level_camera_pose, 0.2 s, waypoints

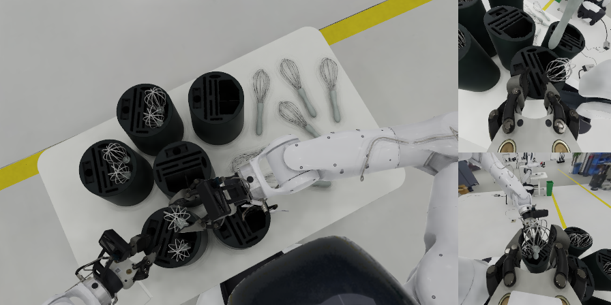R -101 802 41, -90 11 -42, -42 5 91, 48. L -181 988 -13, 62 46 63, 77 -23 -60, 21. Camera 1227, 0 98 21, 100 0 0
R475701260410511458458505591048 L455747247562546563577477440021

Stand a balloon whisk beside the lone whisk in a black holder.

R475708259410511458458506591005 L455748246562547562577477440021
